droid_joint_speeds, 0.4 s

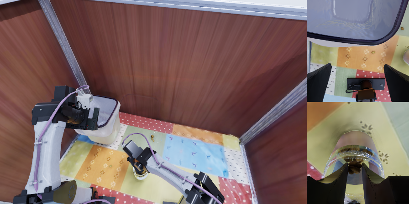R joints 55 86 59 -44 2 8, 172 10 83, 23 25 -94, 73 -69 -1, 22. L joints 11 85 111 -88 6 10, 273 270 312, 49 -1 -87, -2 -100 0, 87. Camera -45 -56 871, 67 2 -74, 7 -100 3

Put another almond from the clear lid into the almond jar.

[0.01, 0.00, 0.00, 0.00, 0.00, 0.00, 1.00, 0.00, 0.00, 0.00, 0.00, 0.00, 0.00, 0.00]
